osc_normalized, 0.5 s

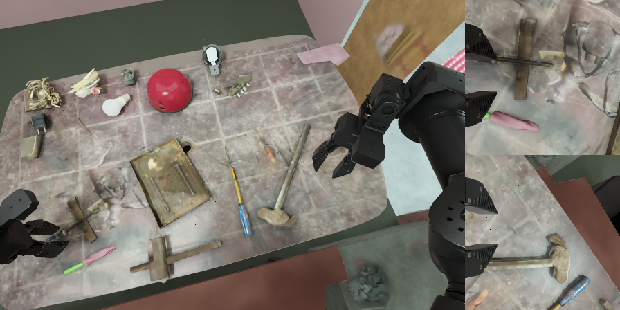R 405 -450 119, -26 20 -95, 60 80 0, 42. L 407 288 77, 3 -9 -100, -87 -50 2, 44. Camera 275 -156 774, 33 -8 -94, -24 -97 0

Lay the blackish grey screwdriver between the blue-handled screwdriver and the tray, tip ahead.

[0.000, 0.000, 0.000, 0.000, 0.000, 0.000, 0.20, 0.029, 0.252, -0.026, -0.005, -0.029, -0.123, 0.16]
